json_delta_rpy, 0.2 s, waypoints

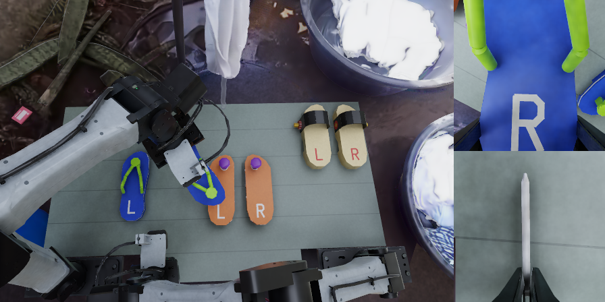R 18 149 109, 30 3 -95, 8 -100 -1, 8. L 266 86 267, 6 -11 -99, -52 85 -13, 64. Camera 55 3 883, 31 -3 -95, -3 -100 2

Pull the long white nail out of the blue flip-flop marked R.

{"right": {"position": {"x": -1.8, "y": -2.8, "z": -13.7}, "rotation": {"roll": -1.1, "pitch": -1.4, "yaw": -0.5}, "grip": 0.00}, "left": {"position": {"x": 0.1, "y": -0.1, "z": 0.2}, "rotation": {"roll": 0.0, "pitch": -0.1, "yaw": 0.1}, "grip": 0.24}}
